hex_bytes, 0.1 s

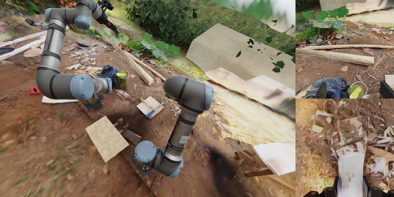R 331 1223 613, -8 99 -7, -61 1 80, 41. L -242 653 954, 35 87 33, 70 -1 -71, 87. Camera 1264, 0 86 51, 100 0 0

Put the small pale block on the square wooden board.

8087FD7B7800800800FC480080080080080080000A
